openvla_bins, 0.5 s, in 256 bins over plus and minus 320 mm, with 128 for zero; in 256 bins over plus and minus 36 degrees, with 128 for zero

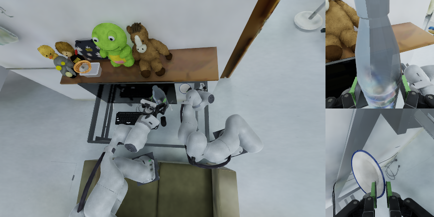R 255 -159 1335, -32 -26 91, 57 72 40, 20. L -21 -66 834, 39 -75 53, 92 30 -24, 72. Camera 1332, -15 -29 -94

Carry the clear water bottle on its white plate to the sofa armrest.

128 128 128 129 127 128 0 128 128 128 128 128 128 97
